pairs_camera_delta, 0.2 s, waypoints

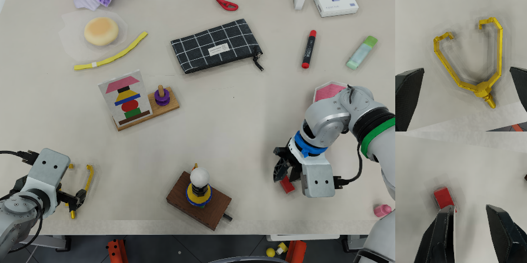R 176 95 634, -20 67 72, -97 -2 -25, 33. L -269 106 623, 0 -12 99, 93 37 4, 82. Camera 671, 0 -44 -90

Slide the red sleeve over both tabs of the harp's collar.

R: position x=-5 y=+8 z=+1 rotation rx=-4.3 ry=-0.4 rz=+16.4 grip=+1 | L: position x=-3 y=-16 z=-5 rotation rx=+5.5 ry=-3.1 rz=+16.0 grip=+1
